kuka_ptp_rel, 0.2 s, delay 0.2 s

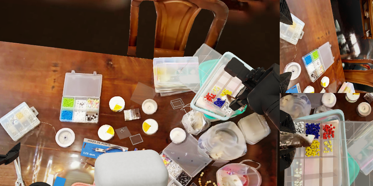R joints 80 -120 -77 -97 -44 58 50, 495 -328 206, 9 19 -98, 86 -51 -2, 32. L joints 33 8 61 -139 1 45 -77, 265 449 221, 75 -30 -59, -36 -93 2, 92. Camera -29 -44 1565, 35 4 -93, 12 -99 0

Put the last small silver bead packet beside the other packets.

R: PTP_REL {A1 -1.13, A2 -0.12, A3 -0.30, A4 -0.74, A5 -0.08, A6 1.46, A7 0.76}
R: GRIP(25.6)
